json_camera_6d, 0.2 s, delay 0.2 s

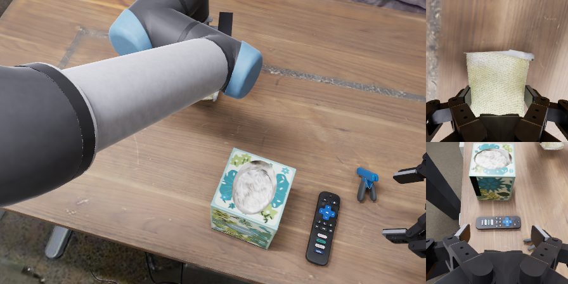R 263 92 594, -53 21 82, 36 -82 44, 85. L -43 -129 878, 0 49 87, -8 87 -49, 69. Camera 759, 0 -48 -88
{"right": {"position": [0.263, 0.092, 0.594], "rotation": [-0.765, -0.533, -0.362, 0.361, -0.820, 0.443], "gripper": 0.085}, "left": {"position": [-0.043, -0.129, 0.878], "rotation": [0.997, 0.068, -0.042, -0.080, 0.870, -0.486], "gripper": 0.069}}

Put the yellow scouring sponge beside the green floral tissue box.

{"right": {"position": [0.263, 0.091, 0.594], "rotation": [-0.766, -0.532, -0.362, 0.360, -0.820, 0.444], "gripper": 0.085}, "left": {"position": [-0.044, -0.129, 0.873], "rotation": [0.998, 0.053, -0.037, -0.064, 0.874, -0.482], "gripper": 0.069}}
